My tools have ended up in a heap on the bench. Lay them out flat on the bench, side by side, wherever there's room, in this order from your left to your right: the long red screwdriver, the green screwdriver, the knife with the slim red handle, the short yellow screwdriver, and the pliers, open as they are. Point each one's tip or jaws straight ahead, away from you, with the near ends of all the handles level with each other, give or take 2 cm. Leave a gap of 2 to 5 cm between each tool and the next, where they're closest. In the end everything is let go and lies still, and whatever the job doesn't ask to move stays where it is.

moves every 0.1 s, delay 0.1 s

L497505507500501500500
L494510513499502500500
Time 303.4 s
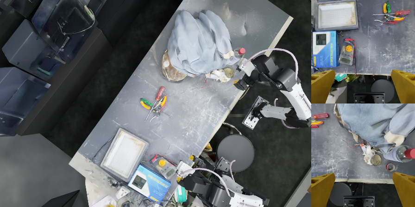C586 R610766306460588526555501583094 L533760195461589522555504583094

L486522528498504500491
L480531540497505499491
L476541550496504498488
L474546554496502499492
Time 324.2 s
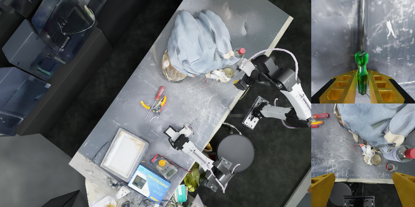C586 R610766306460588526555501583094 L535835222494600500566504425016

L501506499499500498485
L501506499499500498485
L500501500500500499490
L499495501502500501490
L497484503504498503490
L496473504506496506490
L498466504508483506490
L501464502509470505490
L508472498507456500490
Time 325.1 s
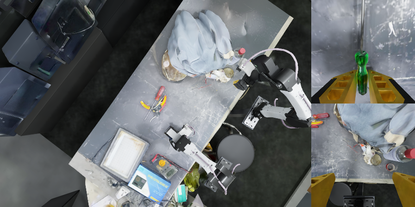C586 R610766306460588526555501583094 L534830223490599504571510430016

L514482494505448496490
L516488493503443494490
L517490494502441494490
L517491495502440495490
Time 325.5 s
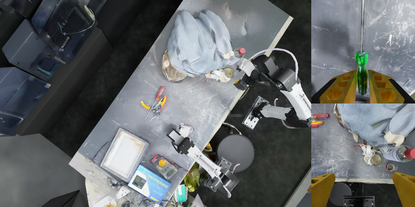C586 R610766306460588526555501583094 L537826221492600501596508471016

L518492495501439496490
L518494494500439496490
L518496495499440497490
L517499497498446498490
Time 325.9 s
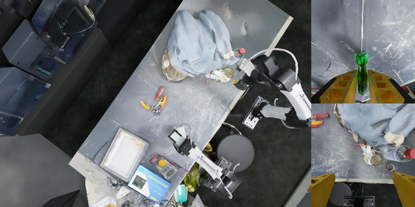C586 R610766306460588526555501583094 L540826219499600495595503530016

L515502498498452498490
L512506499499462499490
L510510499499470500490
L506512501500481501490
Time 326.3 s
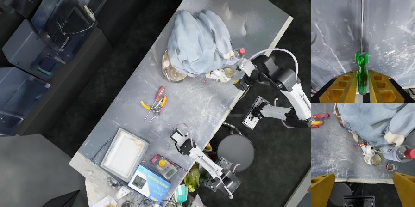C586 R610766306460588526555501583094 L543830216506599491571502571016

L503512503501489502490
L502511503500494501490
L503510502500497500490
L503507503
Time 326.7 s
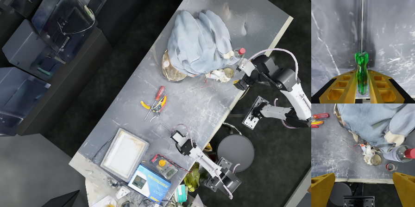C586 R610766306460588526555501583094 L543833216505600492564503577016

L503505502
L503503502
L502503503
L502503502
L502502503
L502502503
L502502503
L502502503
L502502503
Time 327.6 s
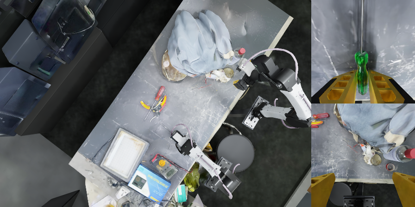C586 R610766306460588526555501583094 L543834216505600493563502578016

L501502502
hold
hold
hold
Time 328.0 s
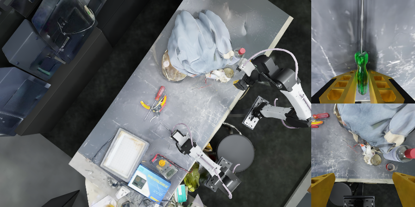C586 R610766306460588526555501583094 L543834217505600493563502578016

L500502500
L500502500
L501503499
L501503499
L501502499
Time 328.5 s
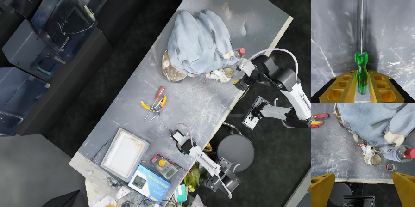C586 R610766306460588526555501583094 L543835217505600493563502578016

L501502499
L501502499499500500520
L501502499499500500520
L501501499499500500515
